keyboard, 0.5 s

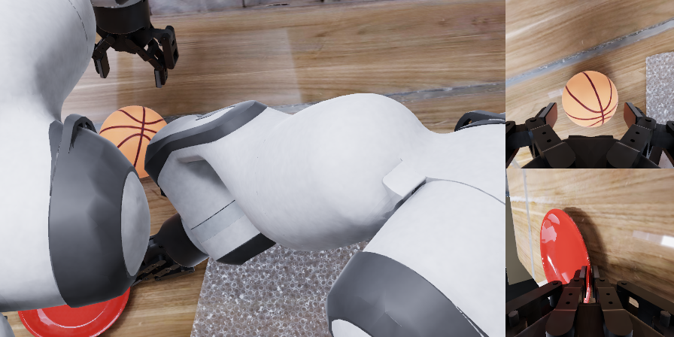R -181 870 401, -74 65 -17, 64 76 13, 7. L -179 717 657, -2 100 -7, 98 1 -22, 79. Camera 894, 0 83 56, 100 0 0

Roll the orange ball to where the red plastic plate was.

R> r1 s1 x6
